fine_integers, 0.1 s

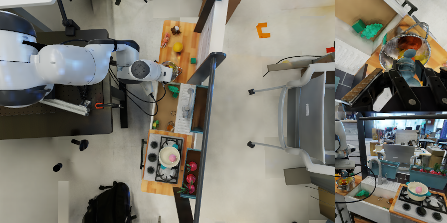R 646 65 123, 26 19 -95, -52 86 3, 32. Camera 660 -190 1092, 0 4 -100, 100 -2 0
64598,6505,12261,-7499,27295,1684,3158

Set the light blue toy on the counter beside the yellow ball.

63885,10173,13361,-9007,26713,1829,2
